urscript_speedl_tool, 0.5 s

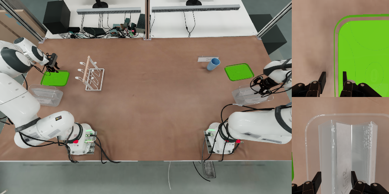R 866 843 376, 0 100 -1, 16 -1 -99, 60. L -859 916 624, 0 100 0, -3 0 -100, 36. Camera 936, -1 94 35, 100 1 0

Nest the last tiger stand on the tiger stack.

speedl(in_tool([-0.002, 0.000, -0.001, 0.00, 0.00, 0.00]), a=5) # right
rq_move(180) # right
speedl(in_tool([0.000, 0.000, 0.000, 0.00, 0.00, 0.00]), a=5) # left
rq_move(162) # left
